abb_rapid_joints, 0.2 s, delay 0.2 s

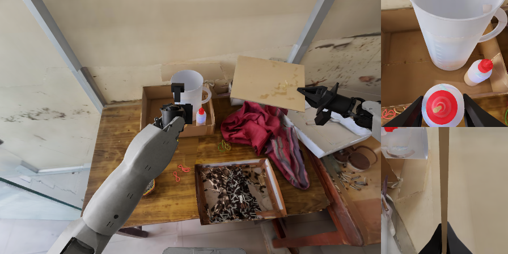R joints -49 -69 75 84 34 39 -33, 634 -313 301, 50 87 0, 0 0 100, 4. L joints 14 23 -30 -109 68 51 -58, 614 112 212, 71 -3 -71, -4 -100 1, 42. Torso joints -217. Base. Head 0 57. Camera 161 60 783, 55 2 -83, 1 -100 -2
T_ROB_R: MoveAbsJ [-49.2,-69.1,75.3,83.5,34.4,39.3,-33.5], vmax, fine, tool0;
T_ROB_R: g_MoveTo 3.9;
T_ROB_L: MoveAbsJ [14.3,22.9,-29.7,-109.3,67.6,51.2,-57.9], vmax, fine, tool0;
T_ROB_L: g_MoveTo 41.9;
Set_torso [-217.1];
Set_base [0.0,0.0,0.0];
Set_head [0.0,56.9];

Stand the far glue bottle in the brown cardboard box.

T_ROB_R: g_MoveTo 0.0;
T_ROB_L: MoveAbsJ [19.2,21.3,-30.4,-102.2,66.3,49.0,-55.7], vmax, fine, tool0;
T_ROB_L: g_MoveTo 31.5;
